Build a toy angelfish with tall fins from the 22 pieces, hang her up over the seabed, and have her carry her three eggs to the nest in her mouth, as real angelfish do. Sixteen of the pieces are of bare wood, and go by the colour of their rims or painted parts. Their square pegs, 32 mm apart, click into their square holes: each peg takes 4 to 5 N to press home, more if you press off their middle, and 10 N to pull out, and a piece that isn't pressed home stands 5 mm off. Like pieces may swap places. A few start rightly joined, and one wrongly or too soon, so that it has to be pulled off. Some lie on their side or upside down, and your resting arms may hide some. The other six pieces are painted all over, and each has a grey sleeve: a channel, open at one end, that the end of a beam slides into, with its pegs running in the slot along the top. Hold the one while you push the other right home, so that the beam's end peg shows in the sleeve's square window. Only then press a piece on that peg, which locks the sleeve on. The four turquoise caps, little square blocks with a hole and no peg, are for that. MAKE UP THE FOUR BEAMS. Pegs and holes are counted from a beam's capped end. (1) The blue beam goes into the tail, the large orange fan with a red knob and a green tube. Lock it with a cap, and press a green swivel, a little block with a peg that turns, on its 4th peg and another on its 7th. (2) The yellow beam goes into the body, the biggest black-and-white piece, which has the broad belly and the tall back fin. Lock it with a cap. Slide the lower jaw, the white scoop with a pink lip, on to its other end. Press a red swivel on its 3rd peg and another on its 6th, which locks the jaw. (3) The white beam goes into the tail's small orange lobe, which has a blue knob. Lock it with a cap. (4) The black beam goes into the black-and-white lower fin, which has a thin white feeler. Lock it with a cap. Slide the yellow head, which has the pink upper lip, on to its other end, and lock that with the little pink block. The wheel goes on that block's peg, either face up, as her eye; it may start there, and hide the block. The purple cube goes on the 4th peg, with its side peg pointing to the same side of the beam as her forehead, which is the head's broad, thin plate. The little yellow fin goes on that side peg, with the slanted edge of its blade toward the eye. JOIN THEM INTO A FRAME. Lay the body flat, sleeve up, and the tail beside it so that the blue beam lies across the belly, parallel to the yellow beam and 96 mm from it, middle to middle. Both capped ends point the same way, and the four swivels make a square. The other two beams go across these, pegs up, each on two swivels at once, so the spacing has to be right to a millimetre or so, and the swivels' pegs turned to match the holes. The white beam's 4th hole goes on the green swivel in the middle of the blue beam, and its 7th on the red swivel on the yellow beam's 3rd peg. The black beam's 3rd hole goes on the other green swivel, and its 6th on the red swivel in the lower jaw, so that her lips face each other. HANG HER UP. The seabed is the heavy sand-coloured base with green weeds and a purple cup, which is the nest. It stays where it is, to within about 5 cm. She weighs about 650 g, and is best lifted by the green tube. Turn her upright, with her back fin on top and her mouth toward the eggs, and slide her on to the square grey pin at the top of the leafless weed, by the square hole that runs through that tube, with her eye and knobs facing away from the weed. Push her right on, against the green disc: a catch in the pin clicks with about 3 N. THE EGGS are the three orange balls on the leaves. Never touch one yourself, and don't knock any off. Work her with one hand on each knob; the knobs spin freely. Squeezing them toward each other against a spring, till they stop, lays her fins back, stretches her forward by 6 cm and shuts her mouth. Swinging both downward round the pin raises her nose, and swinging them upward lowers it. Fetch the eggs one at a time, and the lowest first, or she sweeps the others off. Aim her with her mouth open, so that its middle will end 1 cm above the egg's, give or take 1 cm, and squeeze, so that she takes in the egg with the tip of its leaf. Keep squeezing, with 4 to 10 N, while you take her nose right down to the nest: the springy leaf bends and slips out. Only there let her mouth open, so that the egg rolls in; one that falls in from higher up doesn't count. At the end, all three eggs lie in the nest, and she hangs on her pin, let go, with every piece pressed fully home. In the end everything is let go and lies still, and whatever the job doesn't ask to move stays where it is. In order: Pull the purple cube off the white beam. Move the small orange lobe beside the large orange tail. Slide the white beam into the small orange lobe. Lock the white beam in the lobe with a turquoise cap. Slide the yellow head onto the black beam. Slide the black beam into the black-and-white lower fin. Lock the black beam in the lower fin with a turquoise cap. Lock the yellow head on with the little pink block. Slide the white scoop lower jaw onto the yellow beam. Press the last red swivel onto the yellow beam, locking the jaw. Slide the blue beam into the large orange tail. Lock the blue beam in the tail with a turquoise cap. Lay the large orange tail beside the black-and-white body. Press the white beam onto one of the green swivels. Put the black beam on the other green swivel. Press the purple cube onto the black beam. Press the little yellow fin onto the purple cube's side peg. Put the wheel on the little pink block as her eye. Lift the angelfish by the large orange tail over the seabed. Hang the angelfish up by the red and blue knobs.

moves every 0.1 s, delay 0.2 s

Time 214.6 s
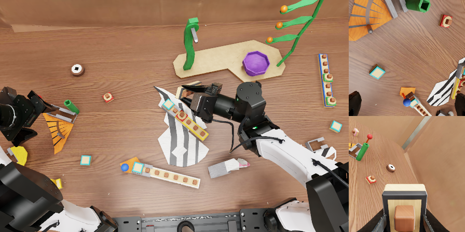C570 R499666332409513540525439575031 L401672312527593525563464568088

L451495485503500517500
L462496487502500514500
L462497487501501514500
L459499487501500514500
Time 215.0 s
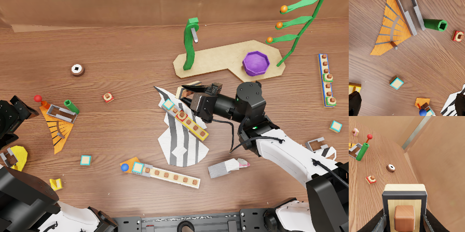C570 R499666332409513540525439575031 L390671309516594529567468567088

L452499485501500515500
L462501486500500512500
L463507486499500512500
L460510487500500513500
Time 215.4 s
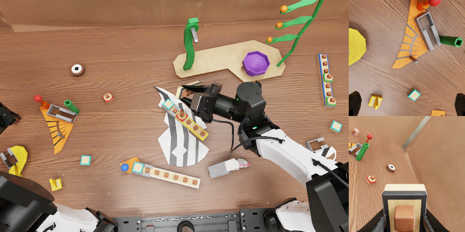C570 R499666332409513540525439575031 L379671305505595532570474566088

L455515483500499513500
L469516483497499508500
L480529484496499507500
L483538488498499510500
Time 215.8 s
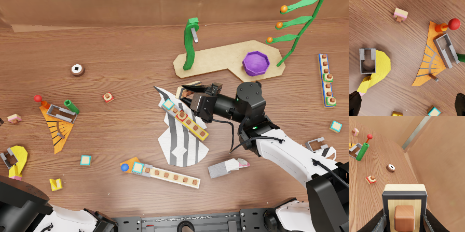C570 R499666332409513540525439575031 L366672303493593536573480566088

L484544484498498511500
L490527482497497508500
L496521484498497510500
L496523490501498513500
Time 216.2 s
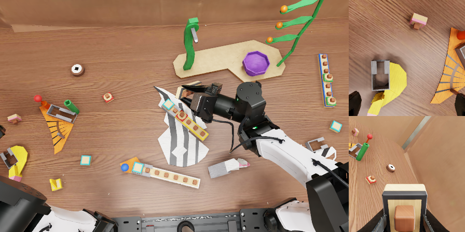C570 R499666332409513540525439575031 L361687302487592536574485565088

L500532488500497513500
L503523488498497508500
L504519489498497508500
L499514492500497510500
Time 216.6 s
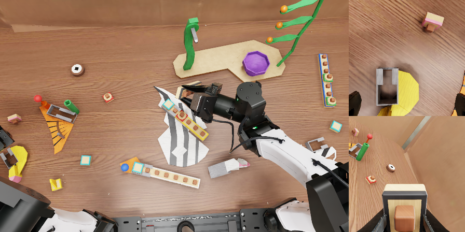C570 R499666332409513540525439575031 L360698301476589539575491566088

L501516491499497509500
L503515491499497508500
L502506493499498506500
L503505493498498504500
